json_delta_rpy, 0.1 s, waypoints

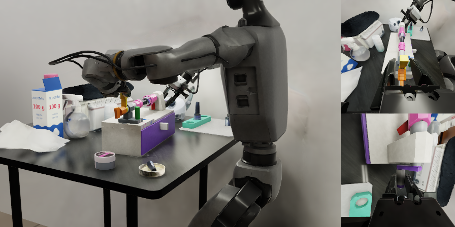R 340 -144 92, 49 38 -79, 82 12 56, 16. L 301 140 171, 18 -87 -45, -98 -20 0, 29. Camera -322 1008 340, 47 -86 -21, -88 -48 1

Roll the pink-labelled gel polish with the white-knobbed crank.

{"right": {"position": {"x": -0.3, "y": 0.1, "z": -0.2}, "rotation": {"roll": -0.1, "pitch": 0.3, "yaw": 0.1}, "grip": 0.16}, "left": {"position": {"x": -0.2, "y": 0.0, "z": 0.1}, "rotation": {"roll": -0.2, "pitch": -0.1, "yaw": -0.3}, "grip": 0.36}}
